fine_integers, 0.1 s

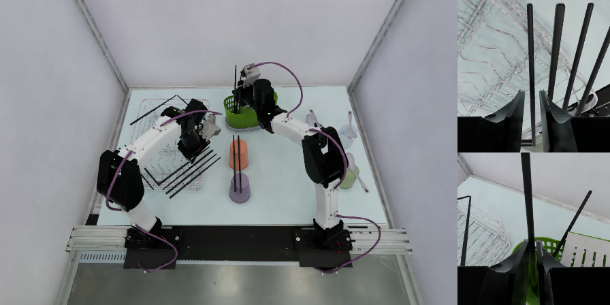R 535 6 213, 83 54 -14, 53 -84 -12, 7. L 270 173 132, 12 -11 -99, -73 -68 -1, 17. Camera -188 7 960, 50 3 -86, 1 -100 -2
53467,587,21304,-20278,-4706,-17012,668,26988,17279,13246,28210,-12220,2352,1660

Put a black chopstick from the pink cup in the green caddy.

53644,809,19616,-20591,-4760,-16726,2308,26454,17656,12174,28314,-12095,1626,1550
